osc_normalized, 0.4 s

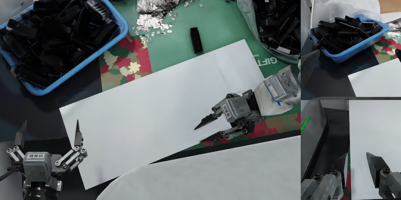R 235 -98 53, -16 75 -64, 98 21 0, 29. L 299 204 150, 95 -16 -26, -17 -98 -1, 101. Camera 91 43 923, 27 -5 -96, -18 -98 0

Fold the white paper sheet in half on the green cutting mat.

[-0.027, 0.000, -0.090, -0.001, -0.002, 0.000, 0.45, 0.000, 0.000, 0.000, 0.000, 0.000, 0.000, -1.00]
